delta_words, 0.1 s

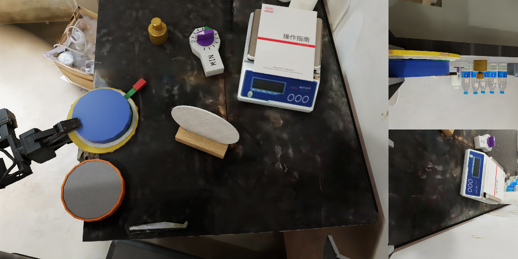R 291 587 25, 0 59 81, 100 0 0, 107. L -285 702 273, 87 0 48, 0 -100 0, 32. Camera 719, 0 93 36, 100 0 0

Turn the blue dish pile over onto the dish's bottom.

L right 0 tipaway 0 close 32
